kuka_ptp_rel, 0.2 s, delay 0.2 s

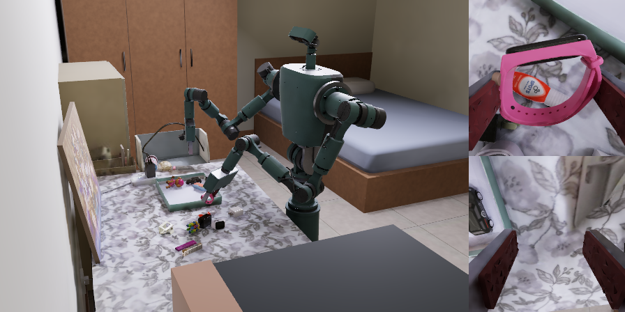R joints 141 -82 61 89 35 -129 -130, 420 -378 135, 0 -1 -100, -22 -98 1, 43. L joints -106 -103 144 -100 2 90 -3, 463 60 83, 37 -34 -86, -78 -62 -9, 55. Camera 949 1675 872, -32 -88 -34, -94 35 0

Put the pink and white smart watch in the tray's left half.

R: GRIP(43.0)
L: PTP_REL {A1 0.01, A2 -0.24, A3 0.09, A4 0.14, A5 0.22, A6 0.08, A7 -0.08}
L: GRIP(39.6)
